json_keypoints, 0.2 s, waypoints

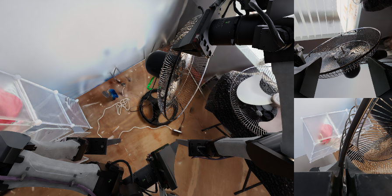R 306 -88 394, 45 65 -61, -16 -61 -78, 2. L 18 -83 241, 47 -86 -18, -12 14 -98, 87. Camera 57 -9 726, 27 2 -96, 2 -100 -2
{"right": {"points": [252.2, -166.5, 466.8, 307.7, -81.1, 402.4, 304.1, -94.8, 385.1]}, "left": {"points": [-38.3, 21.0, 263.1, 11.7, -75.0, 188.6, 24.9, -90.0, 293.8]}}

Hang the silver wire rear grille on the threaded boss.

{"right": {"points": [255.2, -162.2, 463.0, 311.2, -79.0, 396.5, 307.8, -91.4, 381.1]}, "left": {"points": [-39.3, 20.2, 263.6, 11.5, -75.0, 188.7, 25.1, -90.2, 293.7]}}
